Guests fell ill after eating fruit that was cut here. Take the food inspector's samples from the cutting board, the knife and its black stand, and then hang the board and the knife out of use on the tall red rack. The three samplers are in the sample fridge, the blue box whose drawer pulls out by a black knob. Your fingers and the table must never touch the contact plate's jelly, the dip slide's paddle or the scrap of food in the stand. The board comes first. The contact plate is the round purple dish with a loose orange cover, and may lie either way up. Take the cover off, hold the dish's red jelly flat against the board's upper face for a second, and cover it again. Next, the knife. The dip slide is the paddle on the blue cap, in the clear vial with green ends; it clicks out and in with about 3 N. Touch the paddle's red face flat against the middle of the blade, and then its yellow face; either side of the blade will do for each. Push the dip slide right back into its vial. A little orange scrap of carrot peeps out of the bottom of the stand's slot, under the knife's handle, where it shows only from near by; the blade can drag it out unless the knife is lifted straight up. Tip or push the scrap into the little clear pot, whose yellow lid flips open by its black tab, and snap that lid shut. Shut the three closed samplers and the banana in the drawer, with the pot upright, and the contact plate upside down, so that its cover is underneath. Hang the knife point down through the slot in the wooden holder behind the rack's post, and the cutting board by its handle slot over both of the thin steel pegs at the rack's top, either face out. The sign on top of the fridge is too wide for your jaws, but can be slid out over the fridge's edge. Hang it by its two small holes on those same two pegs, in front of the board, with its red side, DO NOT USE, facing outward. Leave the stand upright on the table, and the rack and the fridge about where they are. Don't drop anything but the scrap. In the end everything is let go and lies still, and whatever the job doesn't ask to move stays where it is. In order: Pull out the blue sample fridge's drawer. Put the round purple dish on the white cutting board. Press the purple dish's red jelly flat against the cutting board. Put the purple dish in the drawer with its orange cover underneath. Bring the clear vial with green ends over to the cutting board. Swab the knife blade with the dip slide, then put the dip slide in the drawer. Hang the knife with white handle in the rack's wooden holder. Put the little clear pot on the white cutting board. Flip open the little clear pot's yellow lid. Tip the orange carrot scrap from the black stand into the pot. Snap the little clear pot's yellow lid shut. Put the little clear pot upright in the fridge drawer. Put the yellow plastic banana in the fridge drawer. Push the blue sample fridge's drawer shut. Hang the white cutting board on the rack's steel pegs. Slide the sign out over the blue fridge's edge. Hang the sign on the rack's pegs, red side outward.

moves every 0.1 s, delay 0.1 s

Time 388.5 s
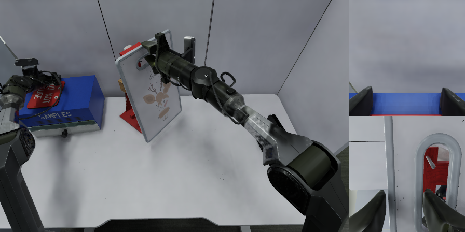C551 R472583378431506572504600496036 L360639414489552585599501513069

R480498515503500503490 L500510499
R485500513502501502490 L502508492
R487502509 L503508485
R488504506 L505509480
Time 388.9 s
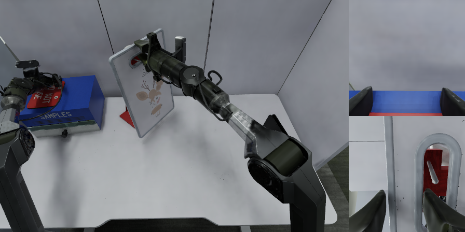C551 R468585383431504572503600497036 L360639414488551585599501513069

R489504506 L505510478497501499500
R494503506 L504511476497501499500
R498502505 L503512476497501499500
R499502503 L503512476497501499500
